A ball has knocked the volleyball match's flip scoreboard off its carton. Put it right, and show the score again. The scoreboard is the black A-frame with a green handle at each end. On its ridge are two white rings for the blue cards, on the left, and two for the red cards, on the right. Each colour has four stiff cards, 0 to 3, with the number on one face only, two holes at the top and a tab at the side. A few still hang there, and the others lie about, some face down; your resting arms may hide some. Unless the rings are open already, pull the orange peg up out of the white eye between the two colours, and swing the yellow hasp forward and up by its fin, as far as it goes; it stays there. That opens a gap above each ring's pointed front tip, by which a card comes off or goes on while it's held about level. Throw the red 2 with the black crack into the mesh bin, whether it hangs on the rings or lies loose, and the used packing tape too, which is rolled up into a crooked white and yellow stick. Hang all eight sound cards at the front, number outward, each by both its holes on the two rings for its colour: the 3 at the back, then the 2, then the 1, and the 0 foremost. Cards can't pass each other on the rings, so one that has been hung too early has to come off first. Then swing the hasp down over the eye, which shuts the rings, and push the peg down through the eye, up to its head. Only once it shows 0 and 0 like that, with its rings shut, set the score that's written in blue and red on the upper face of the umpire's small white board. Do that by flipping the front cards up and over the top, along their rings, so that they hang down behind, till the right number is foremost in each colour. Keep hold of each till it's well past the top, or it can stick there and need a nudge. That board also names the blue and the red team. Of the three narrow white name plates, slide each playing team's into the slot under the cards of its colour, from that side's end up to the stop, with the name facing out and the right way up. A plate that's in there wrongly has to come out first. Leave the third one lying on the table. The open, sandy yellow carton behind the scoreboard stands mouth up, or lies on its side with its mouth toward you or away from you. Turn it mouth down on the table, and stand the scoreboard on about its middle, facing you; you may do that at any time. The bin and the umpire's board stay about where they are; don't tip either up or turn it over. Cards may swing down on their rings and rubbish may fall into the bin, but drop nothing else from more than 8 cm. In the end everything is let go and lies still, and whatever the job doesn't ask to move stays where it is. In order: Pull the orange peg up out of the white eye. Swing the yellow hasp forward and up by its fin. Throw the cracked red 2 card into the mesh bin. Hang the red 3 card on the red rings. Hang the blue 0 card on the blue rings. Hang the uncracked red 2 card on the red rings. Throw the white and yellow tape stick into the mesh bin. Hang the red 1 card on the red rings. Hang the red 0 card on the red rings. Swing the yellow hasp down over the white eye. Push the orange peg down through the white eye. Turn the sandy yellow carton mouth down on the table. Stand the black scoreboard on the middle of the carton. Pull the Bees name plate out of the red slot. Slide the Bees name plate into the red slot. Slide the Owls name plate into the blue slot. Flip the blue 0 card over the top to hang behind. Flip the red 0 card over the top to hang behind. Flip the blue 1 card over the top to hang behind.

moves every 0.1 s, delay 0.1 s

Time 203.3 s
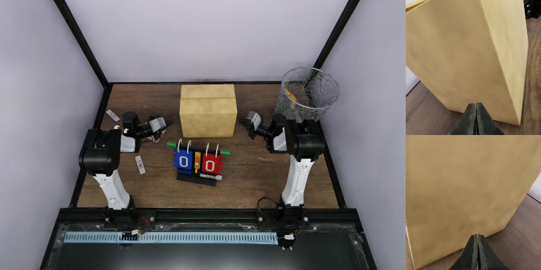C559 R541725404421518559554475580000 L464715398588517544535539415000

R492491495505494500500 L513513504510515497500
R495493496504496501500 L511510498507513497500
R497493498503497501500 L510510496504511498500
R498495499 L509510495502510498500
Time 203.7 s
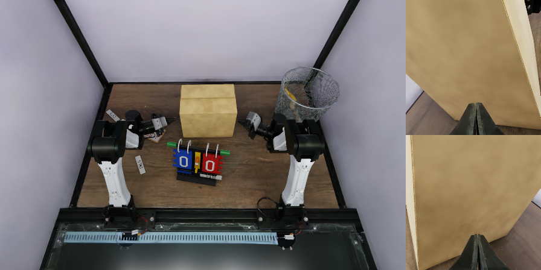C559 R540723403419516556551473582000 L465718402591512540531545416000

R499498500 L509512496501509498500
L510514495499509499500
L510515494498508499500
L511514494498508499500
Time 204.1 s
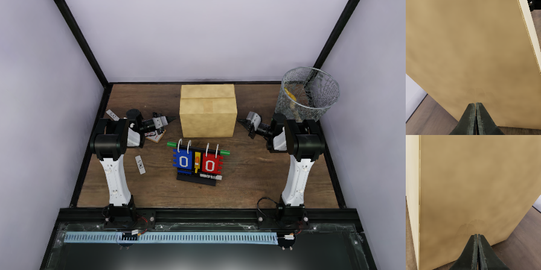C559 R539722403418515555550472582000 L466718405592510539530549418000

L511516494497508499500
L510516492497508499500
L509514490497508499500
L508512488497508499500
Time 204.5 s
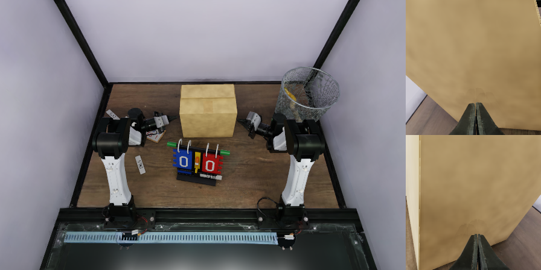C559 R539722403418515555550472582000 L467720407592510538529549418000

L508511488497508499500
L508511487497507499500
L508512487497507499500
L507511488497507499500
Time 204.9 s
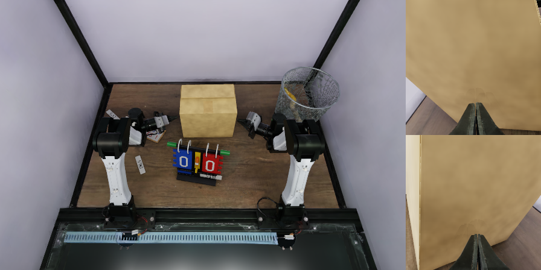C559 R539722403418515555550472582000 L467720407592510537528549417000

L504507490498505499500
L502502494499503499500
L500500497
hold
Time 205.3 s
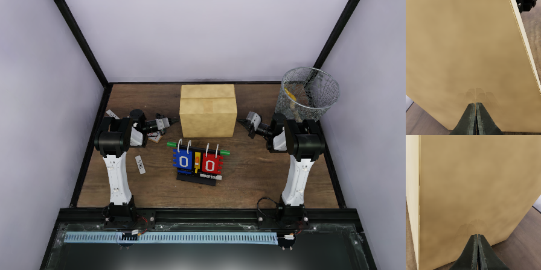C559 R539722403418515555550472582000 L469722404594509532524548415000

hold
L499502500
L499502500
L499502500
L499502500
L499502500
L499502500
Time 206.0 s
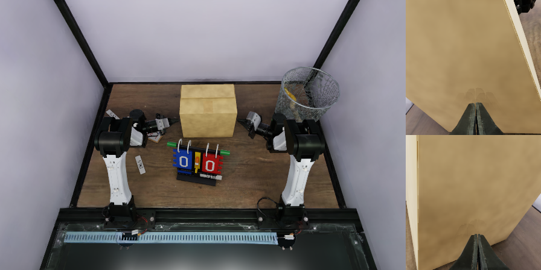C559 R539722403418515555550472582000 L469722404595509531523548415000

hold
hold
hold
hold
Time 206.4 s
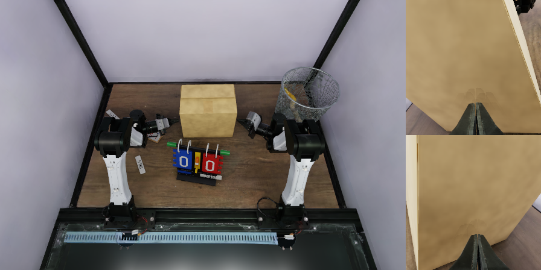C559 R539722403418515555550472582000 L469722404595509531524547415000

R495500500 L504501501
R490500500 L509501501
R485500497500499500500 L514500499
R483499496500497500500 L519499496500502500500
R484498493501495501500 L518497494501504499500
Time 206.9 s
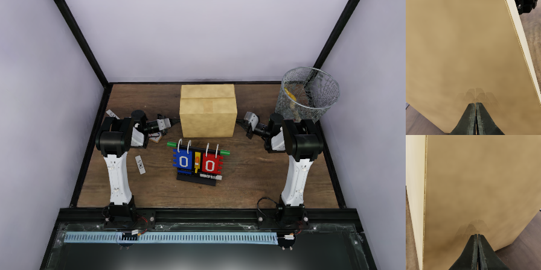C559 R535723402417515554549472583000 L472723403595510531523546414000

R484497490501493501500 L516496492501505499500
R479496486501490502500 L519495489502508499500
R475495482501488502500 L523494486502510499500
R475487483503488502500 L523487486504510499500
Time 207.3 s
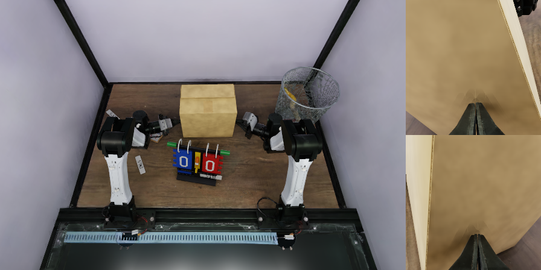C559 R535723402417515554549473583000 L472723403594510531524545414000

R475479484505487502500 L523480487506510499500
R473472486506487502500 L521474490506510499500
R471466489507487502500 L520467492507510499500
R468460492508487502500 L518462495507510499500
R465456494509487503500 L515455499507510499500
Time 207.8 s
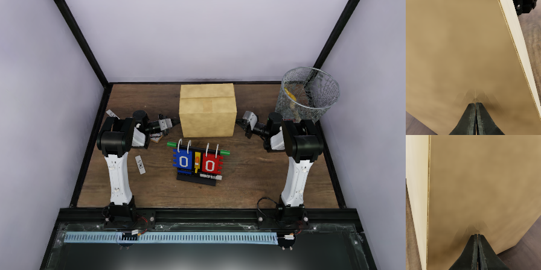C559 R535720404418516555550473583000 L472723403594510531524544413000

R462457494508486503500 L513450502509511498500
R461460492506486502500 L511445504510511498500
R462464489504485502500 L512443502512512498500
R464467488503486502500 L514441499512512498500
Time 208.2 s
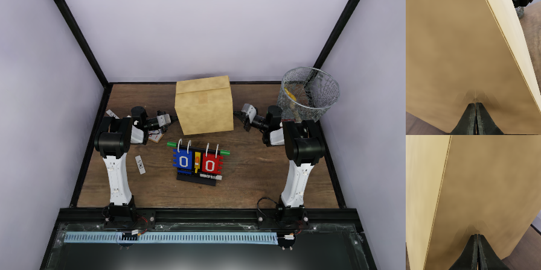C559 R533712407418513555550470581000 L470720407594511533526541413000

R467470485503486502500 L517442494512513498500
R469473483503486502500 L519443490513514498500
R471475481503486501500 L521443488513514498500
R471474480503486501500 L521443487514514498500
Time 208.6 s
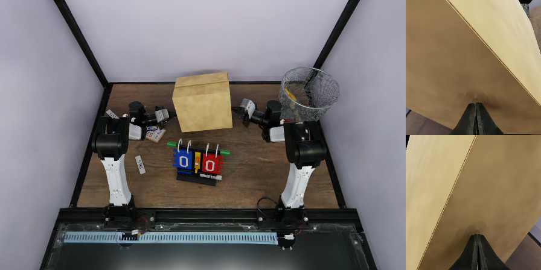C559 R531706409417513555550470581000 L469715410593512534527540412000

R472472480504486501500 L521442486514514498500
R472471480505486502500 L522441486514514498500
R472471480505486502500 L522441486514514498500
R472471480505486502500 L522442486514514499500
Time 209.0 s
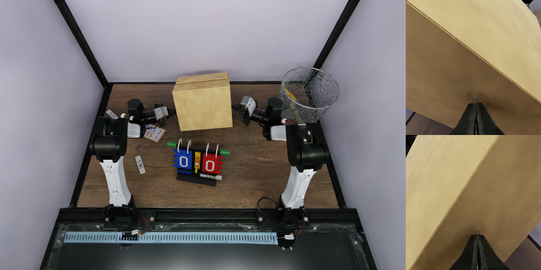C559 R531702409417513555550470582000 L468711410594511534527540412000

R472471480504486501500 L522443485514514499500
R472470481505486501500 L523443485514514499500
R472473480505486501500 L523446484514514498500
R472476480505486502500 L523450484514514498500
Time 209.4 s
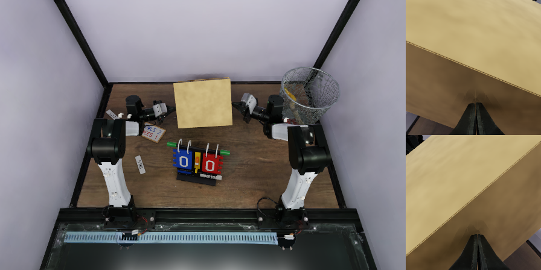C559 R531698409418513555550470581000 L468706410594511533526540412000

R472481479504486502500 L523454484514513499500
R473483479505486502500 L523454484514513499500
R473483479505486502500 L523454484515513498500
R473483480505486502500 L524455484515514498500
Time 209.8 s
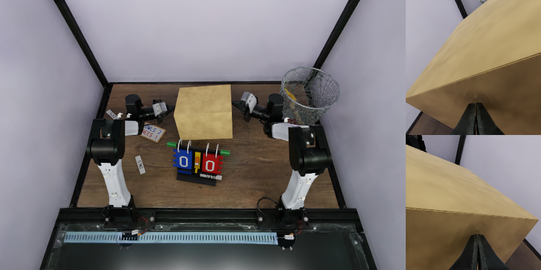C559 R531697409418513555550470581000 L468706410594512533526539412000

R473483480505486502500 L524455484515514498500
R473483480505486502500 L524455484515514498500
R473483480505486502500 L524455484515513498500
R473483480505486502500 L523455484515513498500
R473483480505486502500 L524455484515514498500
R473482480505486502500 L524455484515514498500
R472486484505485502500 L524459487515513498500
R472490488505485502500 L524462489515513499500
R471495490505485502500 L524467491515513499500
R472504490503485501500 L524473492514513499500
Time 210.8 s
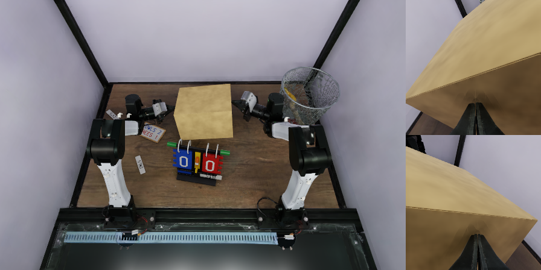C559 R531696410418513555550469581000 L468705410594512533526539412000

R472514486500486501500 L524478491513513499500
R473517483499486501500 L524484490512513499500
R473518478499486501500 L524488486511512499500
R473521474499485501500 L523492482510512499500
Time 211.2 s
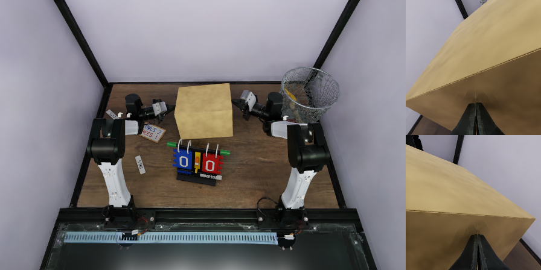C559 R531698412418513556550470581000 L468706411594511533526541412000

R473524468498486501500 L523496477508512499500
R473528463497486501500 L523500473507512499500
R474529463497486501500 L522503472506511499500
R474524465499486501500 L522503474506511499500
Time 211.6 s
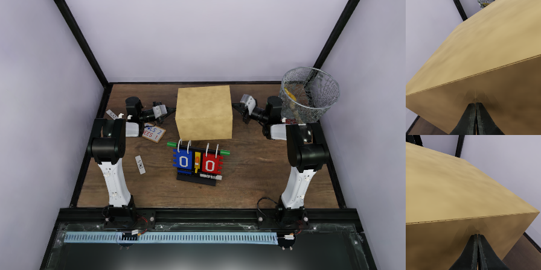C559 R531703409418515556550472582000 L468708409594511533526541413000

R474519469500486502500 L521502477507511499500
R475516471501487502500 L520501480507510499500
R482511480502490501500 L514498486506507500500
R489509487502494500500 L509498491504505500500
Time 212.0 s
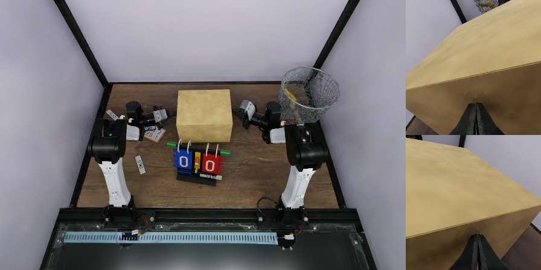C559 R531708407418516556551473582000 L468711406594510533526544414000

R489507488502494500500 L509498492503505500500
R495507491502496500500 L504498495502503500500
R499507494502498500500 L500498497503502500500
R503507497501499500500 L497498499503501501500
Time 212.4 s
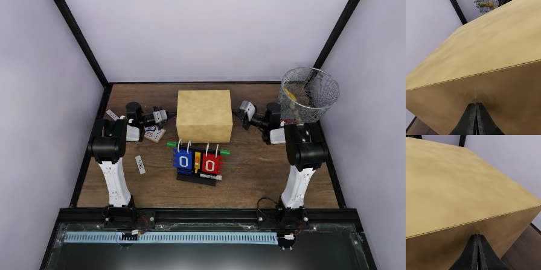C559 R531709406418515556551473582000 L468711406594509533526545414000

R504508497 L496498499
R507509497 L493498499
R508510496 L492498498
R510510496 L490499497
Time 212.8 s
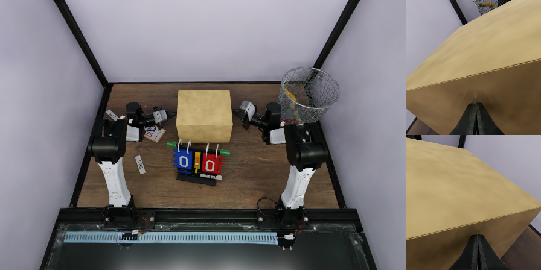C559 R531708406418515556550472582000 L468711406594509533525546415000

R513510496 L487498498
R514510497 L487498497
R512510496 L489498497
R509511496 L493497497
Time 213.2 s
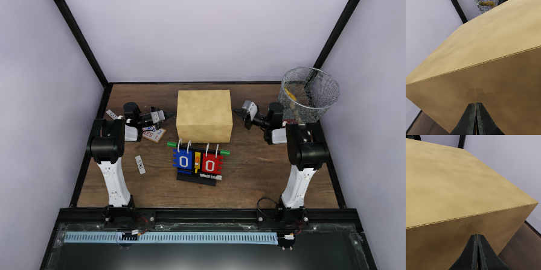C559 R534708407418514556551472582000 L465711406594510533526546415000

R506511495 L496497497
R505511495 L497496497
R505511496 L497496498
R505511496 L497496498
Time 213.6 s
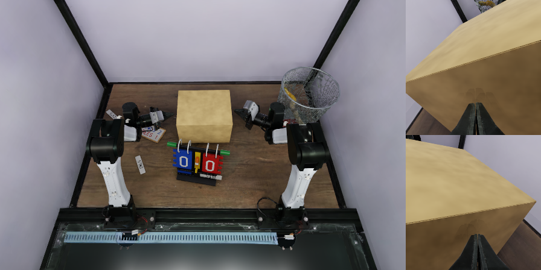C559 R534708406418514555550473582000 L464712405594510533525546415000

R505511496 L497496498
R504511496 L498495499
R502510496 L499495500
R500507497 L500494500
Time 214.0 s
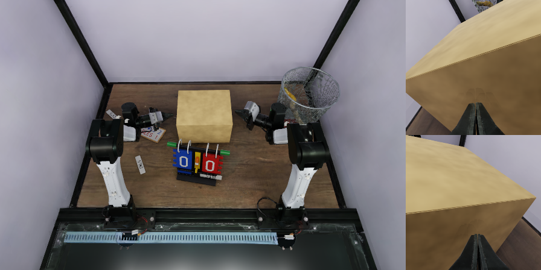C559 R536710406418515555550473582000 L463712405594510532524545414000

L500494501
L500494501
R500498501 L500494501
L500494502
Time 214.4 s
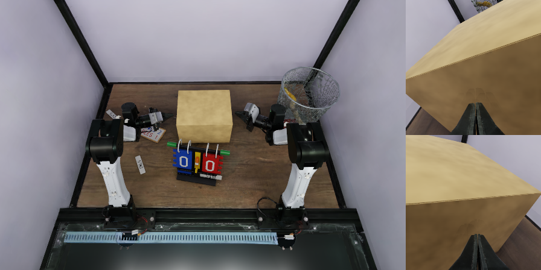C559 R535711405417515554549472583000 L463712405594510531524545414000

L500495502
L500497502
L500499501
hold
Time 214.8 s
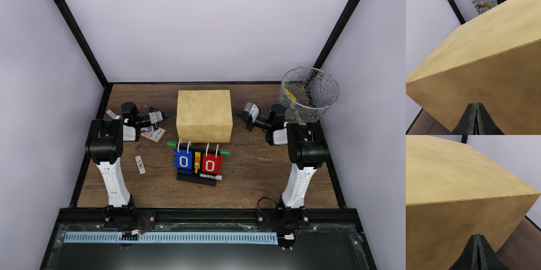C559 R535711405417515554549472583000 L463711405594510531524546415000

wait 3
R503493490501501499500 L498493491
R505487480 L496487480501500501500
R510482468503503495500 L491483467504499503500
R514473463507503492500 L488486457506499505500
R513474469508503491500 L490496462505499506500
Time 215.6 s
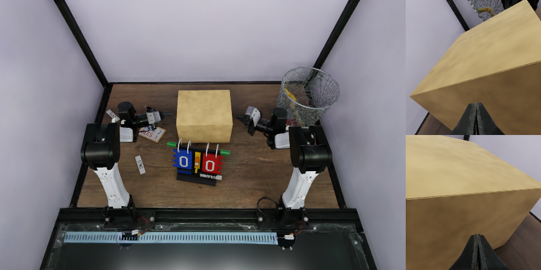C559 R537710399418517555549473583000 L462704400594509533524551418000

R512484468508505487500 L491504460506499509500
R511495465507507484500 L491510458508499511500
R509502467505507485500 L492514462506499510500
R505499466507507483514 L491512461508498512514
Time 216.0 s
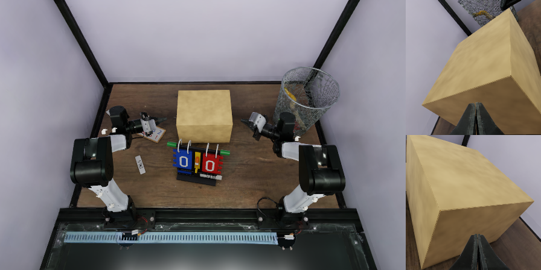C559 R540703388422520559549459577000 L458698388593512536521563425000

R500499465508508481506 L492514460509497513506
R499504468505507483500 L494518463506497511500
R496503465506507482500 L494515462508497512504
R497505466506508481507 L493516462508497513508
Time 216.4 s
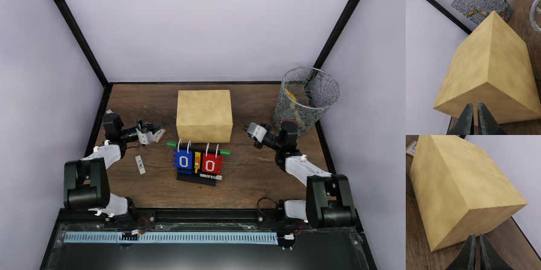C559 R540698376429524567545442568003 L456695376590516540514578439005

R497510468503508483507 L493518466505497512505
R497507465505508482520 L495516463506497513515
R500507466505510481516 L497518461506498513516
R501511468503509482510 L498522464503498511510
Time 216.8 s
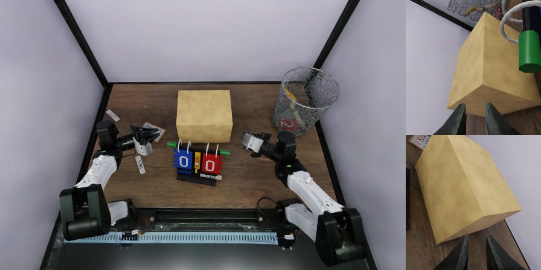C559 R536697364436527572538430560024 L454692366587520546505588453025

R503510467505509482513 L503522469503498511512
R506513467505511480512 L509524474501498510511
R507515470504511481508 L511527479499499509507
R504512468505510480500 L516526488497499507500
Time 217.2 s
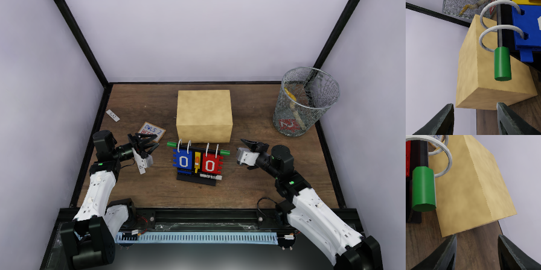C559 R532695353439528574530421554037 L455691358584522550498593463036

R507510474507512480500 L517527498495499505500
R506511477506512480500 L517528503494499503500
R504506485508512482500 L509524505494497502500
R505502496509514485500 L503519506494496501500
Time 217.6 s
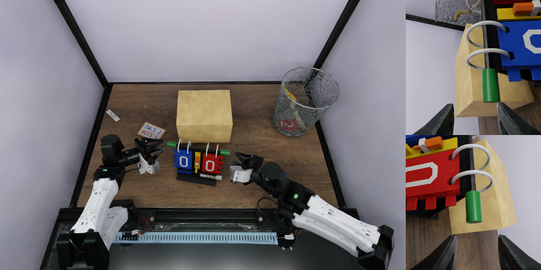C559 R527697341442532575515414549037 L460693355584525549492594467036

R503497501510514488500 L500516505495497500500
R502493503509512492500 L501517503494498500500
R501486507508510497500 L501517501494499500500
R501482512507509502500 L502517500494499500500
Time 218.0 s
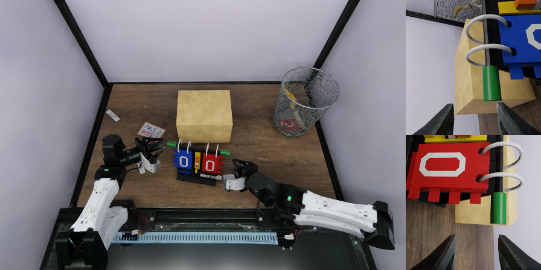C559 R526702338452537579502410543037 L460694356582525551492594467036

R498481513506507504500 L502515500494500500500
R495481512506505504500 L501510500496500500500
R494482512506504504500 L500503501
R494483511506504504500
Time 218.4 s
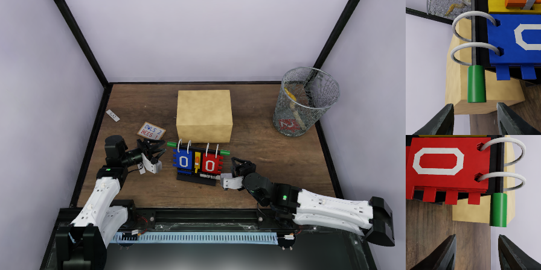C559 R525703340455536582502409541037 L460698356582529550492592461036

R496483509505504504500
R498483507504503504500
R500483506504503504500
R501483505504503504500
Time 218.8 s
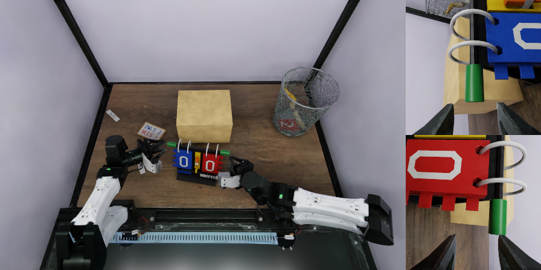C559 R524703341456536582501408540037 L460699356582529550492592461036

R500484504504503504500
R500485504503503504500
R500486504503503503500
R500488503502502503500
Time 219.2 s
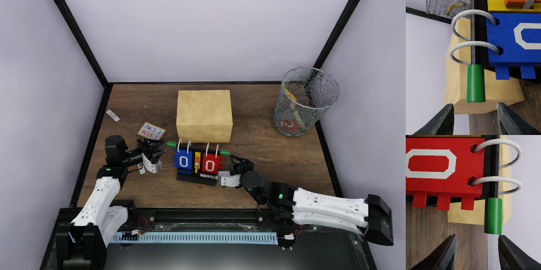C559 R524701342456534583503408539037 L460698356582528550492592461036

R500493501
R501498500
hold
hold
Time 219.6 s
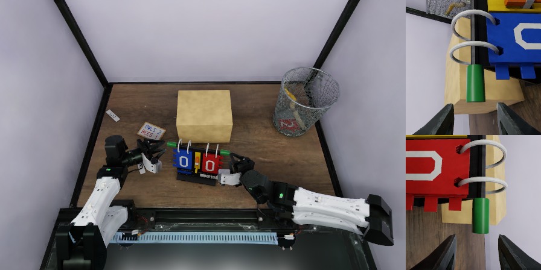C559 R524699343457531585506407537037 L460698356582528550492592461036

hold
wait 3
R498502503 L503501502
R497502507 L506502504
R494503512 L510503507
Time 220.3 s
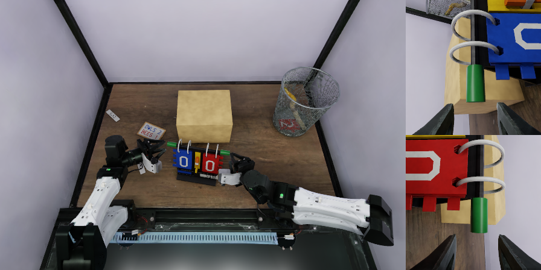C559 R524698343458531585507407537037 L461698356582528550492592462036

R492501515 L510505510
R490500511 L507505511
R489498509501497502500 L505505511499497500500
R490497507501497502500 L504504509500497500500
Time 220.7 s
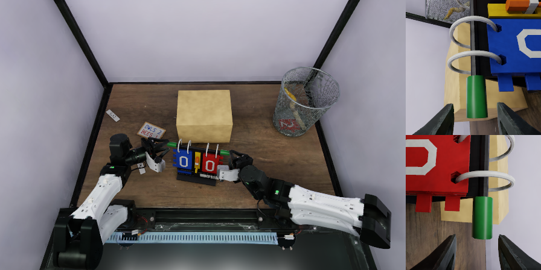C559 R523701347460533585504408538037 L464699358583529548491592461036

R491496509501497503500 L505503508
R492498507501497502500 L504504508
R491498507501497502500 L504505508
R490498507501497502500 L504505508
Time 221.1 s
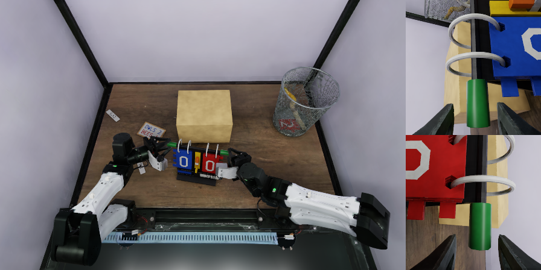C559 R522701349459532585505407538037 L466700359583528548491592462036

R492499506 L503504506
R494498504 L501503505
R495496502501498502500 L500503504
R495496501 L499503503
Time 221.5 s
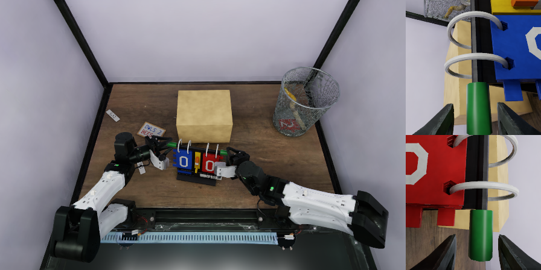C559 R521701350459532585505407537037 L467700360583528549491592462036

R496497501 L499504503
R496498501 L499504502
R497499501 L500504502
R498499501 L500502501
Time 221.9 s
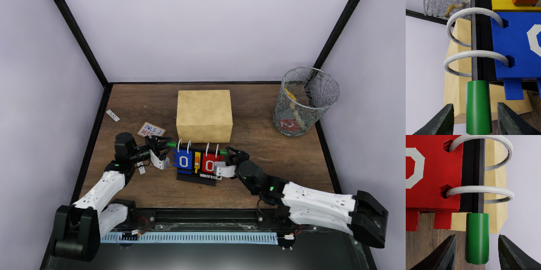C559 R520701351458532585505407537037 L467701361582528550491592462036

hold
hold
hold
hold
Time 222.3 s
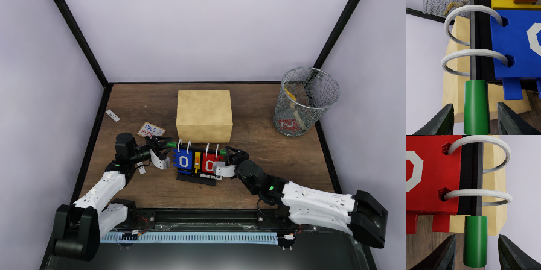C559 R520700351457531585506407537037 L467701361582528550492592461036

hold
R501501500500500500463 L500500500500500500463
R501500500500500500463 L500500500500500500463
R501500500500500500481 L500500500500500500480
R501500500500500500482 L500499500500500500481
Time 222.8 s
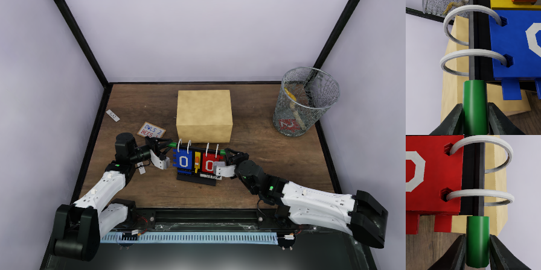C559 R520701351457532584505407537020 L467701361582529550492592461020

R501500500500500500481 L500499500500500500481
L500499500500500500481
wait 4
R501495498 L500494496500499500490
R501490497500498500490 L500489493500498500490
R502480496500496500490 L501479487500496500490
R503470495501494500490 L501470484501494499490
R503457496502492499490 L501457481502492499490
R503447496504491499490 L502447480504491499490
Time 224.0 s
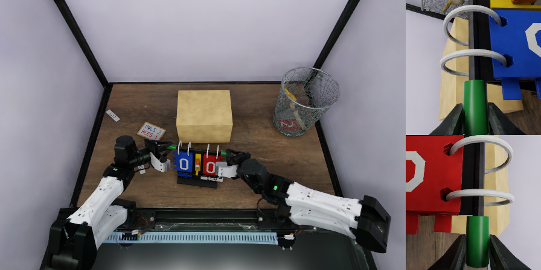C559 R521698348452535580503409542020 L467698355579532553493590456020

R503440498505491500490 L502439482505490500490
R503437499505492500490 L502435483506491500490
R501436500505494501490 L501434490506493500490
R499435501505496501490 L500433495506496500490
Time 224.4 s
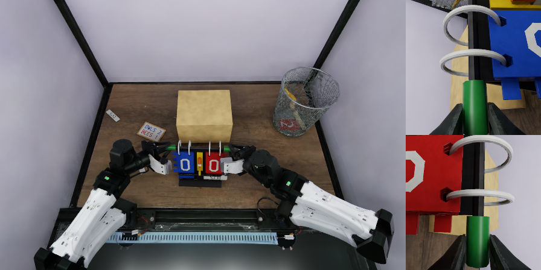C559 R522685347446536576500409543020 L468686350574532559497589455020

R498434502505497501490 L499431499507497500490
R498433504505498501490 L499428500508498500490
R499434504505498501490 L500429501508498500490
R498435503505498502490 L500430501508499500490
